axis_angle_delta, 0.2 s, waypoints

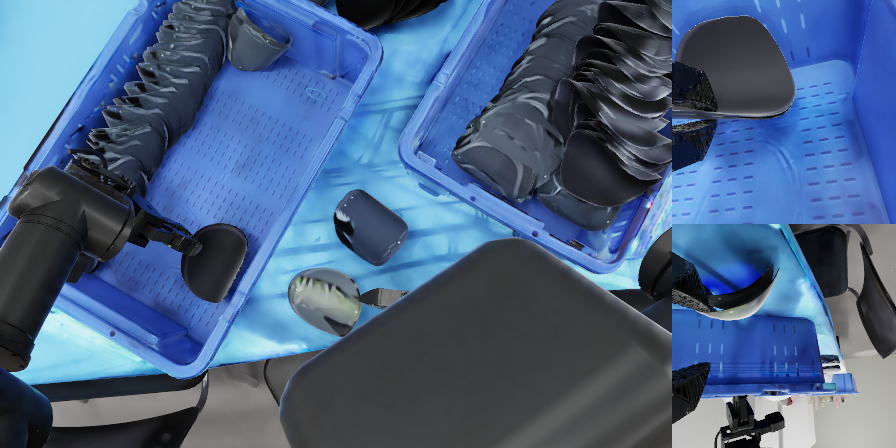R 146 -31 113, 57 77 -29, 22 20 96, 50. L 381 178 88, -41 -31 -86, 83 27 -49, 8. Camera 156 21 996, 14 -8 -99, -51 -86 0

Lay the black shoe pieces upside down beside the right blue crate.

right position: -0.1 -1.1 2.4; rotation: 0.89 0.25 -0.38 7.9; gripper: 5.0
left position: 1.9 -0.8 3.0; rotation: -0.83 0.07 0.56 7.2; gripper: 0.0
